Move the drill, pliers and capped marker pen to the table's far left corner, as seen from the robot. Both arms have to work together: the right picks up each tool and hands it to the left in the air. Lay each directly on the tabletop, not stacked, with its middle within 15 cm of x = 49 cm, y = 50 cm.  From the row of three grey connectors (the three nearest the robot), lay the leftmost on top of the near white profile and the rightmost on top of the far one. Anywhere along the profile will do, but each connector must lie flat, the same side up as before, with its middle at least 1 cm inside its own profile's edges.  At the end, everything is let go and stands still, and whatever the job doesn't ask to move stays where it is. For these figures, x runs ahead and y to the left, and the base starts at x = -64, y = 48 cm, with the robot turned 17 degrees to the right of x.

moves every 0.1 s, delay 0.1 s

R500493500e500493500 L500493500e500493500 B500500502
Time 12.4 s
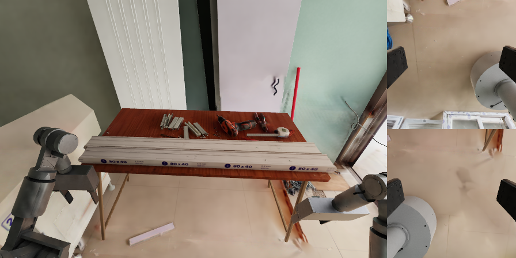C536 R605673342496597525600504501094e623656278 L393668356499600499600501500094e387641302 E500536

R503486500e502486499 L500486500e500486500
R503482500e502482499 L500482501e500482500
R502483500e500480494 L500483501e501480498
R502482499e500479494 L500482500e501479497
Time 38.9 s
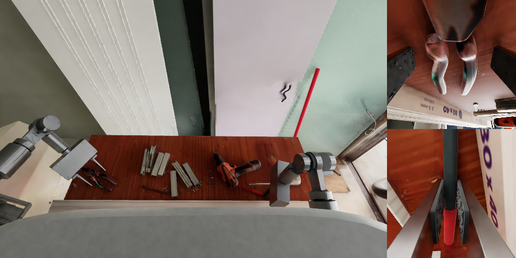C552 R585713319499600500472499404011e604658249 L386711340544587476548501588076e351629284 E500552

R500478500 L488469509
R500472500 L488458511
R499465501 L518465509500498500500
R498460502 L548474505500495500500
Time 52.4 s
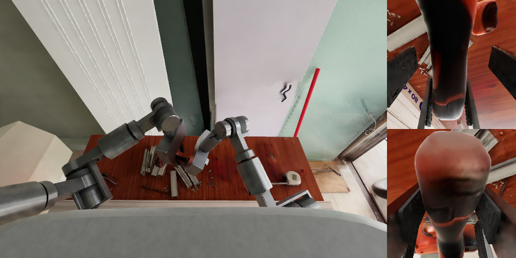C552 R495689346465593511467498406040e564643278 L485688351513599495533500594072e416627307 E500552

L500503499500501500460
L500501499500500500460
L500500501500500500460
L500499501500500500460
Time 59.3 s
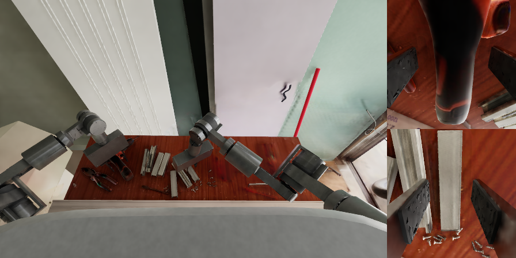C552 R497704350492599513586501550041e570632300 L409708354510599490571500571071e363630294 E500552

hold
hold
R498508504
R497517508
R498517505
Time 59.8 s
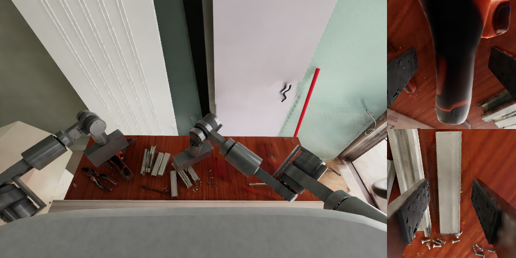C552 R497708352492599513587500549041e570632300 L409708354510599490571500571071e363630294 E500552

R499515501
R500500500
R500500500
R501505501
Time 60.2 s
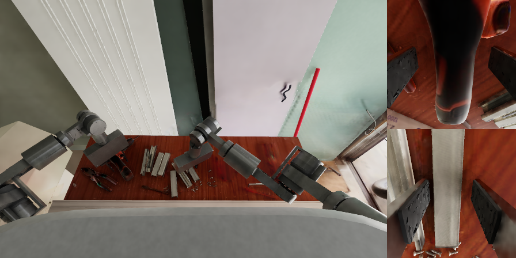C552 R496710352491599514587501550041e569632299 L410708354510599490571500571071e363630294 E500552

hold
hold
hold
R500493499
R499485499
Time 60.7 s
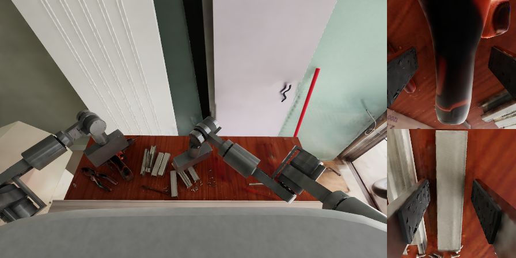C552 R497710352492599513587500550041e569632300 L409708354510599490571500571071e363630294 E500552

R499485499
R500487499499499500500
R500492500
R500497501
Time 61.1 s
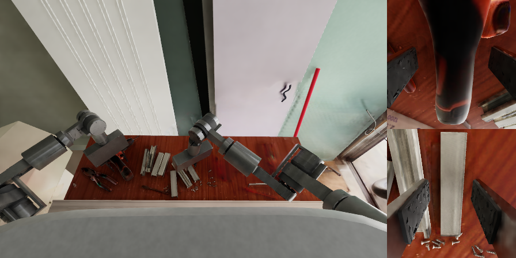C552 R496705351492599513586501551041e569631300 L409708354510599490571500571071e363630294 E500552

hold
hold
R501509500500502500500
R502518500500503500500
R501516501
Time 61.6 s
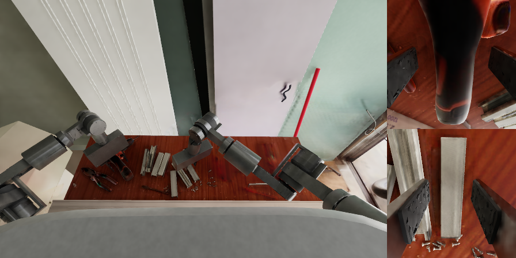C552 R497708352491599513587501549041e569631300 L409708354510599490571500571071e363630294 E500552

R500513500
R500507499500500500460
R500502499500500500460
R500500500500500499475
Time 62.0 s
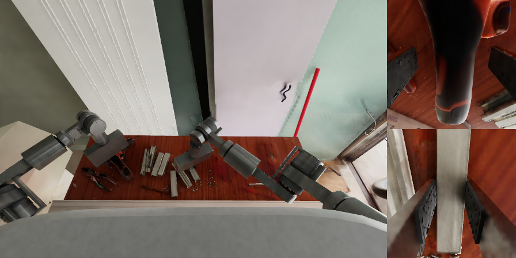C552 R497712352492599513588501548026e569632299 L409708354510599490571500571071e363630294 E500552

R500500500500500499475
R500500500500500500475
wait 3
R500491500 L499487501
R500483500 L497474502
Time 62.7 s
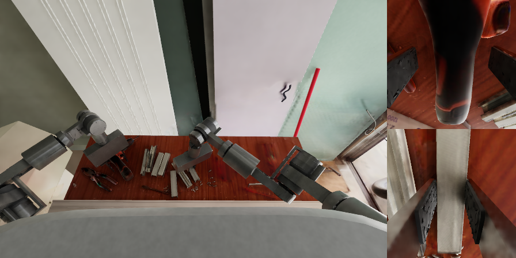C552 R497711351493599513587500549025e569632300 L410707354510599490571500571071e363629295 E500552

R501471500500497500490 L500459502
R500462499500493500490 L505447502
R512465484500484500490 L532464492500508500470
R524470469500477500490 L556484481500515501470e536507512
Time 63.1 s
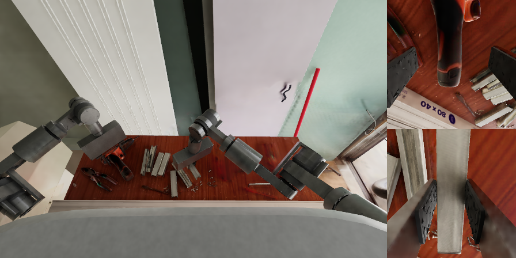C552 R498696349491599512580500560025e575632302 L414689354508599490573501568053e366627299 E500552

R532484460501476501490 L565495477500517500488e545512508
R537498454500475500490 L567500477500518499500
R538503452500475500490 L566502476500518500500
R538503453500476500490e543518479 L567502475500518500500
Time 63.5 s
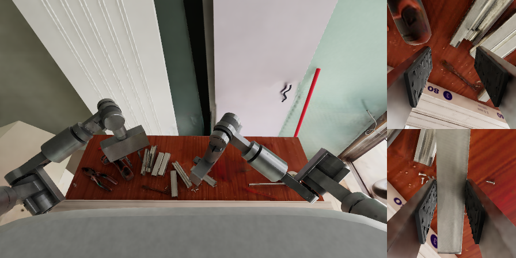C552 R513693330486599508552500586025e593638299 L444689343506599488589500546042e384630303 E500552

R536502456500477499490e538515479 L565502476500518500500e558509499
R532502459500479499490 L564501477500517500500e562509494
R529501464500482500490 L557507480500515499500
R525501468499484500490 L548515483500514500500
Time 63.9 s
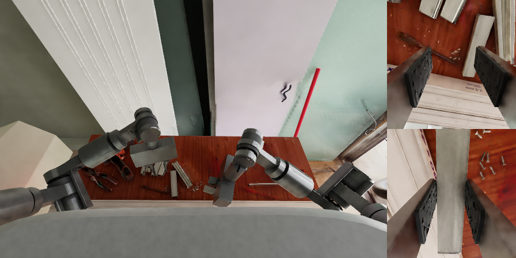C552 R527694313485599504521499598025e608643292 L471691334503599487598500521042e405633303 E500552

R521501474500486500490 L527524490500508500500e529509486
R518500478500488500490e517505486 L510531497e516515480
R514500483500491500490e511506486 L503526498
R510501487500494500490 L501519499
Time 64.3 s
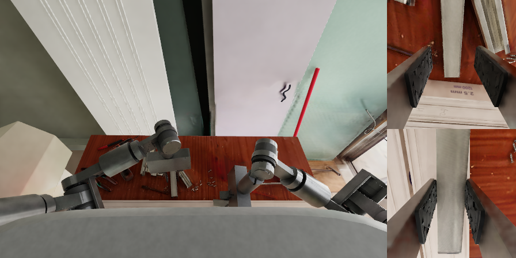C552 R535694303484599501503500600025e617645288 L477703332501599486599501514042e414636299 E500552

R505500493 L500510499
Le504503495
Le504502496
hold
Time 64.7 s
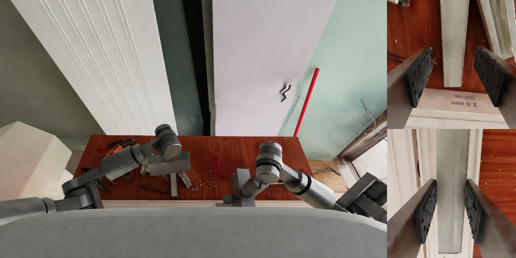C552 R537694301484599500500500600025e619645286 L477705332502599487599500514042e414637297 E500552

hold
hold
R499509500 L500508500
R500518499 L500517500
R501517498 L500517499
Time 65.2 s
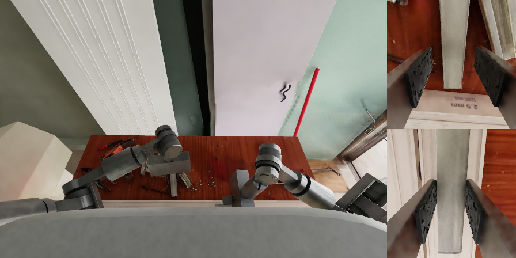C552 R536698300484599500499500600025e619646285 L477708332502599487599500514042e415638296 E500552

R500513499 L500514500500501500500e507505491
R500507499500500500520e497506488 L500507500500501500460e507504492
R501502500500500500520e496506489 L501502499500500500460
R500501500500500500512 L500500500500500500475
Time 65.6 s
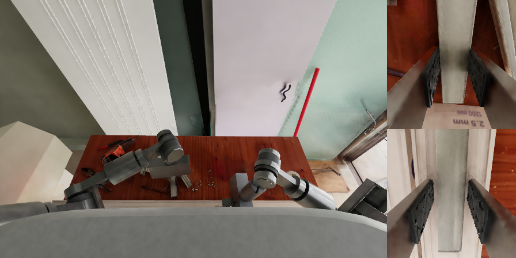C552 R537702300484599500500500600045e620648281 L477712332501599487599501513025e416640294 E500552

L500500500500500500475
L500500500500500500475
hold
R502489500 L500489500
R503479500 L500479500
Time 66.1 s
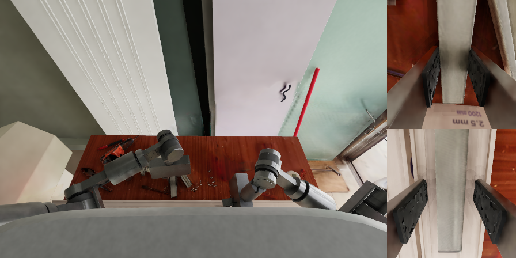C552 R538701300485599500500500600045e620647282 L477711332501599487599500513025e417640293 E500552

R515470504 L501465496500490500490
R527464511 L503453493500479500490
R539470519 L509466471500470500490
R547478525 L514483450500462500490
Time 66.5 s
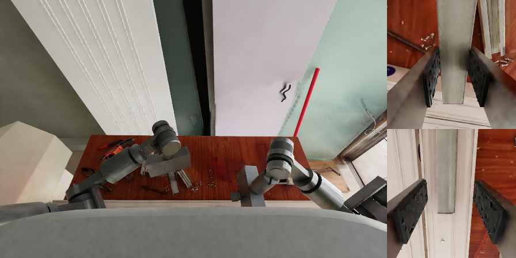C552 R547687304484599500499500600045e625644285 L479695327505599489590500543025e420642287 E500552

R543482523e530488499 L516494440500461499490
R539485520e525490497 L516501438500461499490
R531488515 L516503438499461500490
R524490512 L516503439499461500490
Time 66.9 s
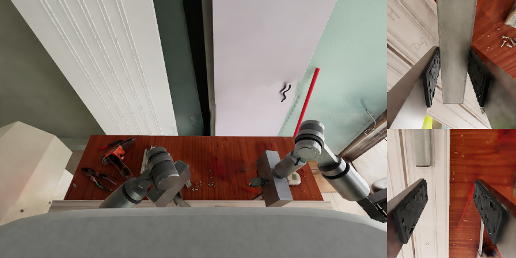C552 R563681313484599500499500600045e637639286 L486694302512599494549499587025e428652261 E500552

R513495506 L514503445499465500490
R504499502 L512504450499470500490e511502437
L510511463500479499490e504501451
L507517474500487499490
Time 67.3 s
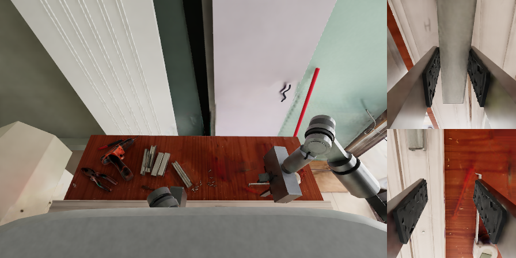C552 R567680315485599500500500600045e640637286 L492696281514599499506500600025e434655236 E500552

L502517487499493500490
L500515496
L500508500e503498492
Re496503498 Le505497493
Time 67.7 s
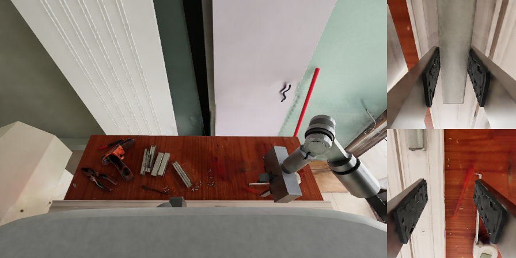C552 R567680315485599500500500600045e640637286 L493702279514599500500500600025e434655228 E500552

Re496503498
hold
hold
hold
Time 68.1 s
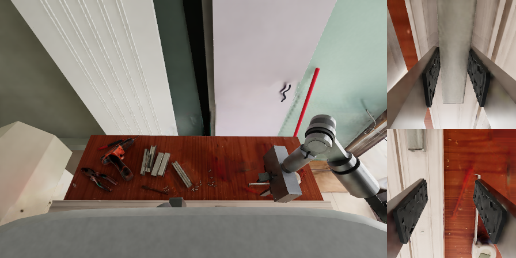C552 R567679315484599500499500600045e640638286 L493702279514599500500500600025e434655227 E500552

hold
L500498500500500500521
L500497500500500500521
L498490500500500500513
L497483500
L494473507
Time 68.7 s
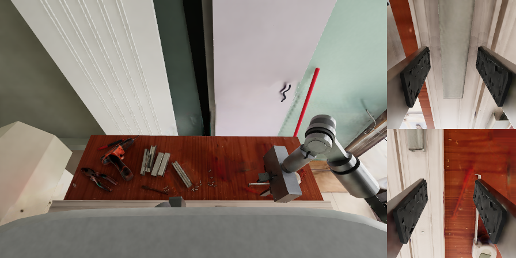C552 R567679315484599500499500600045e640638286 L492698278514599500500500600046e436654229 E500552

L490466514
L486472527
L483479538
L484484537
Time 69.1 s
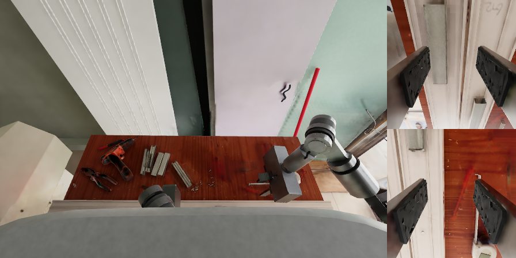C552 R567679315484599500499500600045e640638286 L486687289514599500500500600046e439653237 E500552

L486486532
L488489525e491499533
L491491521e487500532
L495495512
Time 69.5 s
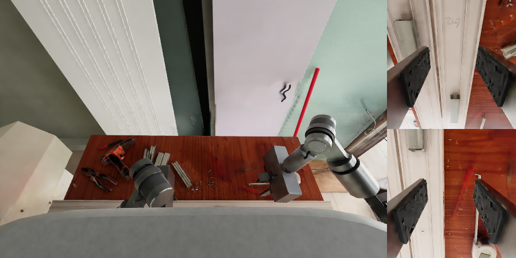C552 R567679315484599500499500600045e640638286 L481682300515599500500500600046e439652249 E500552

L499499503
hold
hold
hold
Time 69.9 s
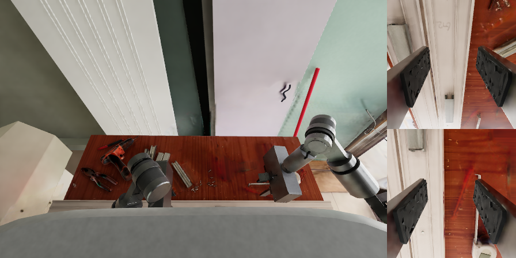C552 R567679315484599500499500600045e640638286 L481681302515599501499499600046e437652253 E500552

hold
hold
hold
hold
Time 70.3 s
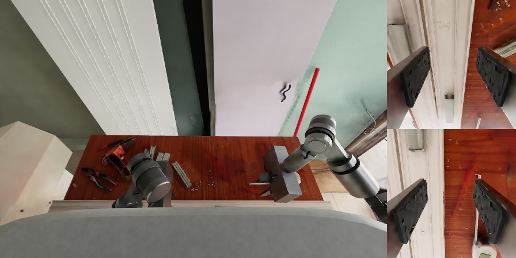C552 R567679315484599500499500600045e640638286 L481681302515599501499499600046e437652253 E500552

hold
hold
hold
hold
